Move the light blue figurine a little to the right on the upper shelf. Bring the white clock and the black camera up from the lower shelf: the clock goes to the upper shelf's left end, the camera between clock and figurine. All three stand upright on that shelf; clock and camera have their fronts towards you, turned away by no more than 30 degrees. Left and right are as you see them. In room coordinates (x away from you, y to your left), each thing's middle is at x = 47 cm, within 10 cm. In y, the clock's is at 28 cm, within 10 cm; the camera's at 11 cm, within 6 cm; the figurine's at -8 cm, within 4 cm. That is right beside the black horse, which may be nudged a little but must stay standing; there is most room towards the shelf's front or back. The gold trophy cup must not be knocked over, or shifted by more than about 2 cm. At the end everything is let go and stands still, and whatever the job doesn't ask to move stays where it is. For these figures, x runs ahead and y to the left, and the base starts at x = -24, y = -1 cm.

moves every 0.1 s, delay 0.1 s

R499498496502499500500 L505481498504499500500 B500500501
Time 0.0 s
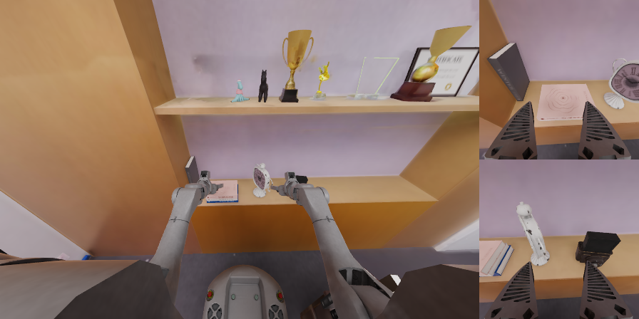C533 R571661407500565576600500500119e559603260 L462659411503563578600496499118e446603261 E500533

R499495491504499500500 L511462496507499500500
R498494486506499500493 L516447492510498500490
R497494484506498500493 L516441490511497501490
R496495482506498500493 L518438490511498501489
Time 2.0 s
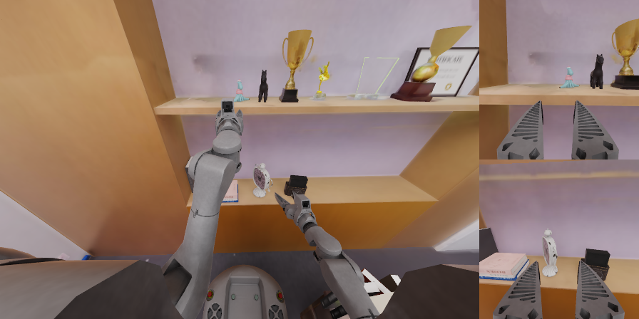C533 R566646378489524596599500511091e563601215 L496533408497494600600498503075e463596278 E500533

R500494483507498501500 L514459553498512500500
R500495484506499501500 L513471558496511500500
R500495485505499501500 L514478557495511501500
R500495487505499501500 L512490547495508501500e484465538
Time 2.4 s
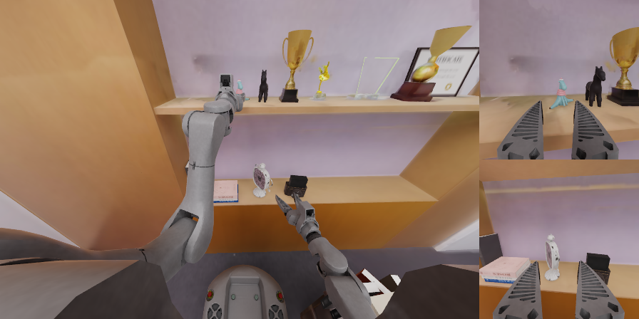C533 R565643372486516598599500514091e564599211 L502523430514500599599498486075e462584298 E500533

R501496489504499501500 L507496537496505501500
R501498493 L501498520
R502500497 L500496506
L502497500
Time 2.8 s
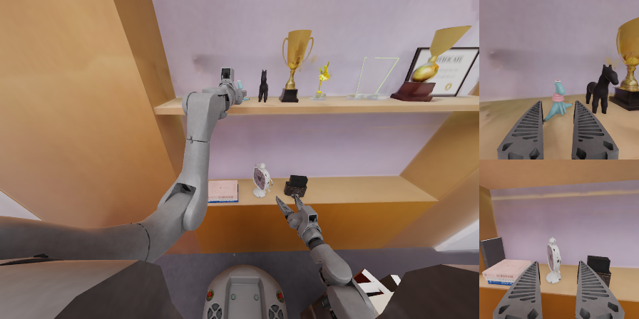C533 R565642369485512598599500515091e564598209 L503523440517504598598499483075e458576306 E500533

L502498500
L502498500
hold
hold
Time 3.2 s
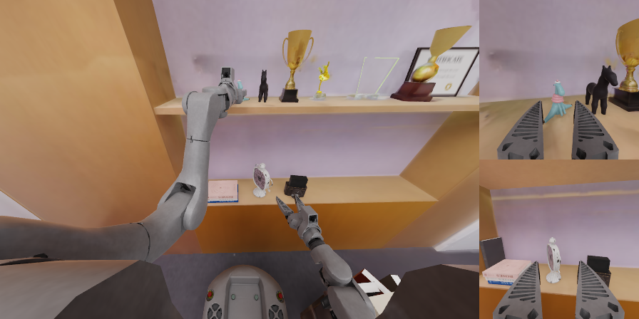C533 R565642369485512598599500515091e564598209 L504522440518504598598498482075e459575307 E500533

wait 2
L502502513499497500500
L503504526499494500500
L504502532499494501500
L503501532499495501500
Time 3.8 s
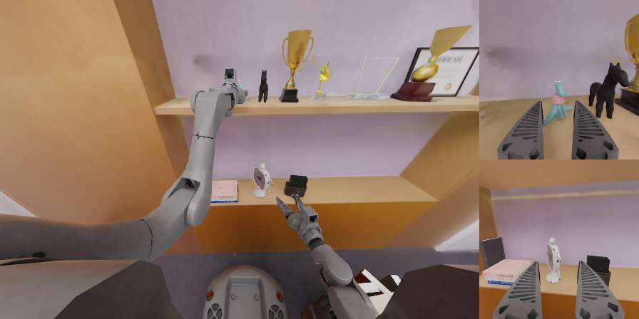C533 R566642369486512598599500515091e564598209 L505524448513506599599498487075e461571309 E500533

L501499528500496500500
L500498523e494483511
L498498512500499501495e491489508
L496498505500499501495
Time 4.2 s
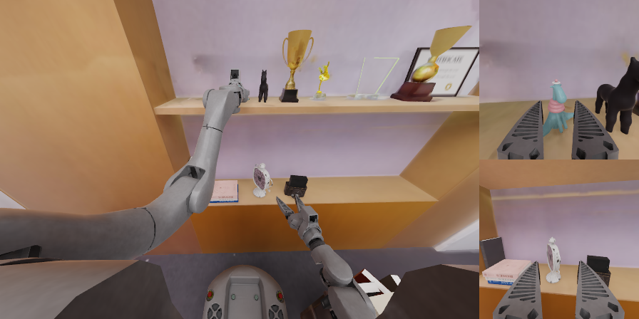C533 R566642369486512598599500515091e564598209 L506524457510506599600498490073e462566313 E500533

L497499501500499501491
L498500500500499501491
L497500500500499500491
L497500500500499500491
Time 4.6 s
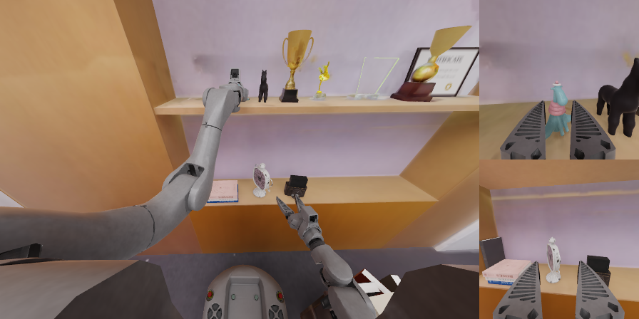C533 R566642369486512598599500515091e564598209 L506524457510506599600498490060e461565313 E500533

L498500500500499500491
L499501500500500501491
L500501500500500500491
L500501500500500500491
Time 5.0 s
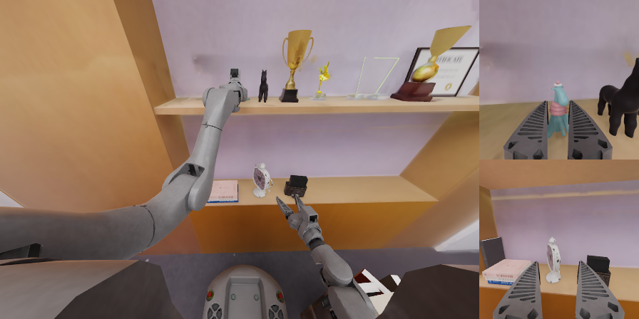C533 R566642369486512598599500515091e564598209 L506524457509506599600498491046e461565313 E500533

L500500500500500500491
L499500500500500500491
L499500500500500500491
L500500500500500500491
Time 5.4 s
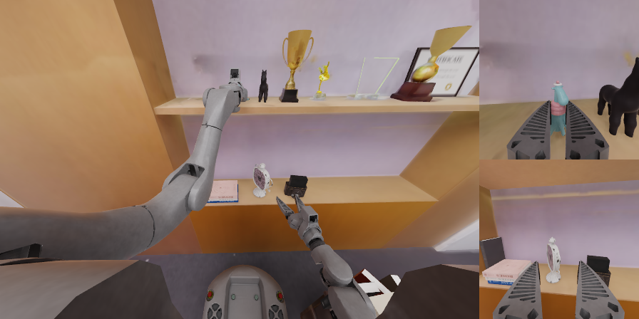C533 R566642369486512598599500515091e564598209 L506524457509506599600498491032e461565313 E500533

L500500500500500500491
L500500500500500500491
L500500500500500500491
L500500500500500500491
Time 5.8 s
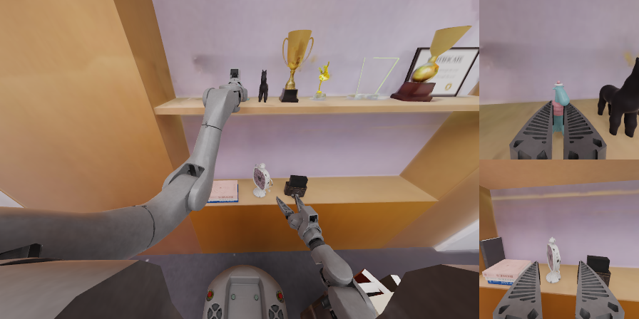C533 R566642369486512598599500515091e564598209 L506524457509506599600498491023e461565313 E500533

L500500500500500500495
L500500500500500500495
L500500500500500500495
L500500500500500500506
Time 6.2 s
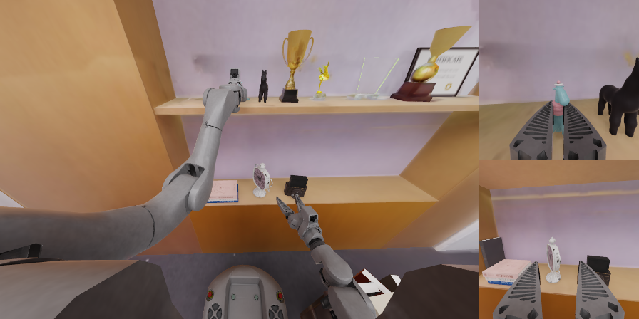C533 R566642369486512598599500515091e564598209 L506524457509506599600498491023e461565313 E500533

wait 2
L502490491500502500500
L504479483500503500500
L510482470500506500500
L517489461500508500500
L526500465500510500500
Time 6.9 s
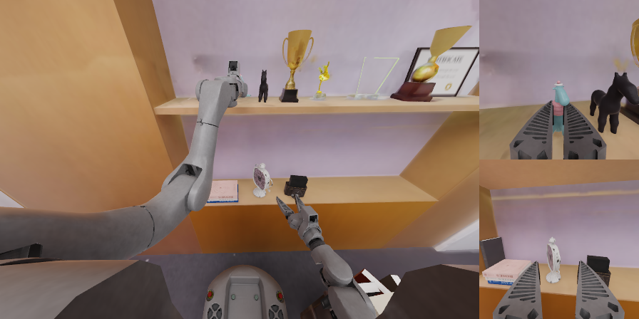C533 R566642369486512598599500515091e564598209 L508517447516506599599499485023e460566313 E500533

L535504472500512500500e488509495
L533509484500510500500e487505497
L525512494500507500500
L517514498500505500500
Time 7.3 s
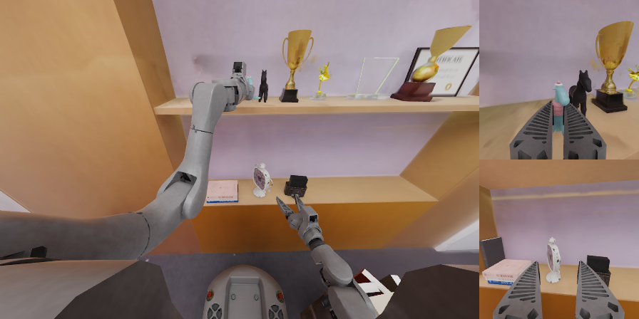C533 R566642369486512598599500515091e564598209 L520520439529505596596499471023e457570311 E500533

L511515498
L505509499
L504502499
L503500499
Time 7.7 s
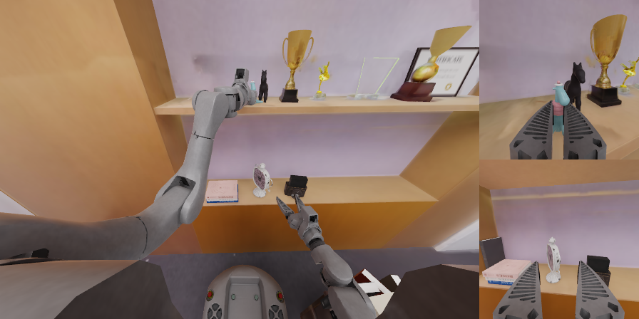C533 R566642369486512598599500515091e564598209 L522524439531506595595499469023e456572309 E500533

L503500499
L503500499
L503500499
L503500499
L502500499
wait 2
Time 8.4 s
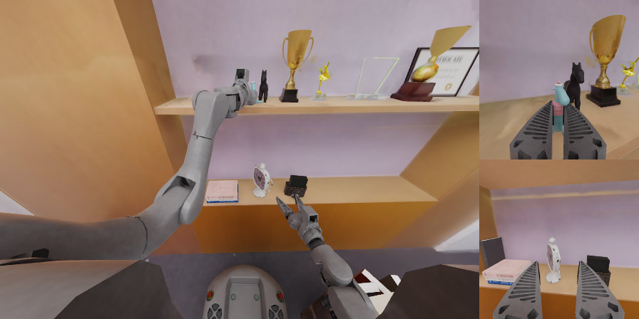C533 R566642369486512598599500515091e564598209 L523524439531506595595499469023e456572309 E500533

hold
L500500500500500500533
L500500500500500500533
L500499500500500500521
L500499500500500500505
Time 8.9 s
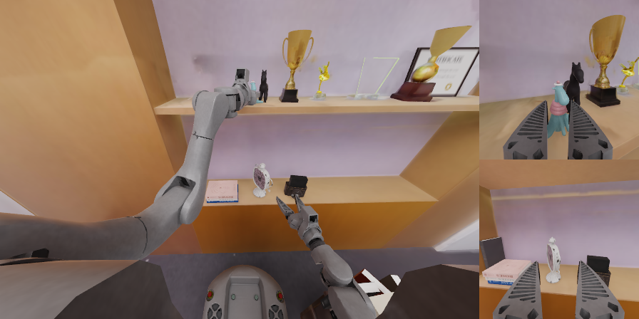C533 R566642369486512598599500515091e564598209 L523524439531506595595499469054e456572309 E500533

hold
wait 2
L495500487501500499500
L490500473502499499500
L479505458503497499500
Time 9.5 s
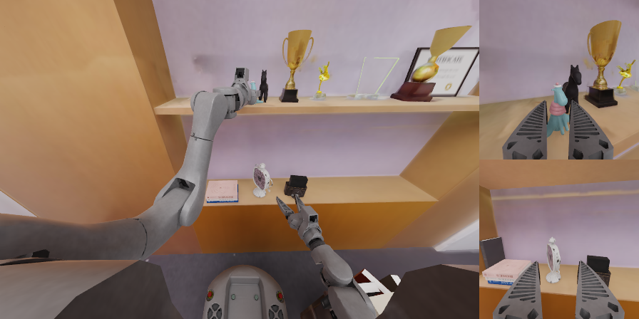C533 R566642369486512598599500515091e564598209 L522522433531503595595498469054e455576306 E500533

L473508449504496499500
L467514447505494499500
L463518448506492499500
L460530456505493499500
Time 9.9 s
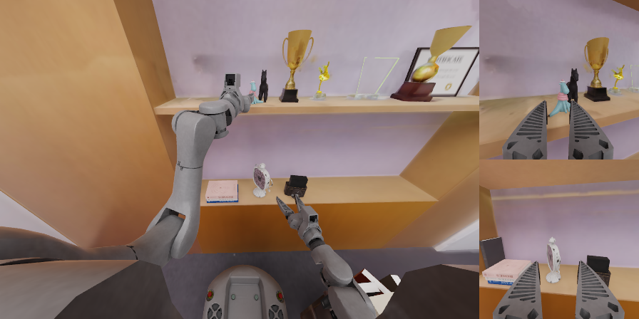C533 R566642369486512598599500515091e564598209 L510524412524494597597499476054e450589290 E500533

L459540463503495499500
L458549471500497500500e458524431
L460553475e458515429
L464556477
